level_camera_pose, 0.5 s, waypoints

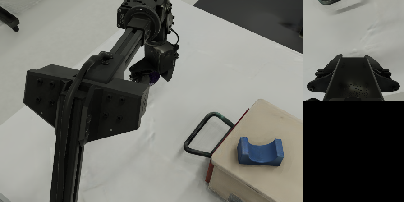R 5 537 470, 0 100 -2, -81 -1 -59, 39. Camera 619, 0 79 61, 100 0 0
R501634368500600498419499441039

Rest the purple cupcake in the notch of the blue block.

R529611332500600503401501486032
